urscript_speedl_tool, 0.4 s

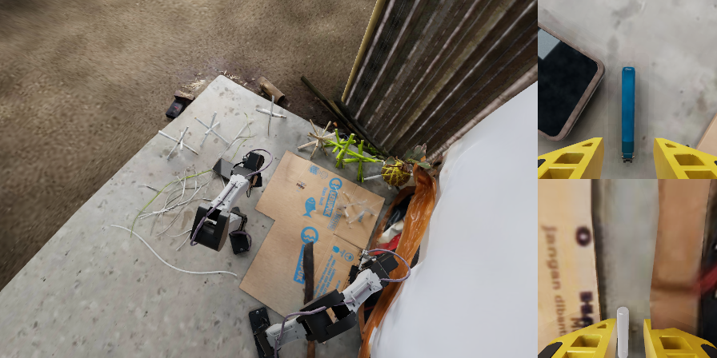R 355 1124 47, 8 99 -7, 91 -10 -41, 16. L -80 1079 466, -1 93 36, 100 1 2, 31. Camera 1137, 0 92 40, 100 0 0

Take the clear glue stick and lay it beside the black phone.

speedl(in_tool([0.000, -0.001, 0.000, -0.02, -0.01, 0.00]), a=5) # right
rq_move(255) # right
speedl(in_tool([0.000, 0.000, 0.000, 0.00, 0.00, 0.00]), a=5) # left
rq_move(169) # left
